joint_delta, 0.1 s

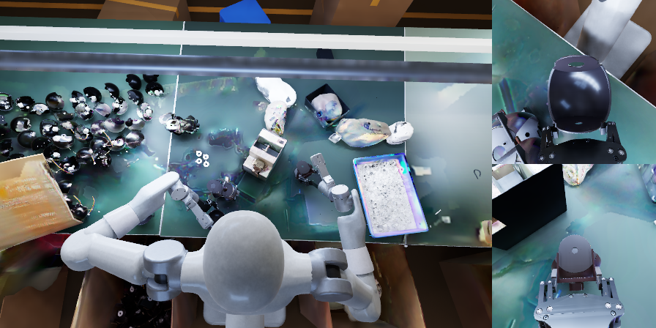R joints -21 37 7 -119 16 55 28, 380 -266 102, 56 29 -78, 47 -88 0, 59. L joints -32 67 67 -113 6 -13 -64, 204 164 62, -25 -43 -87, -68 72 -16, 59. Camera 62 5 1277, 29 1 -96, 3 -100 0

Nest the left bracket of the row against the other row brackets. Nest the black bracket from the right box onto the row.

R525554510497527524561459 L511576483444595377611459
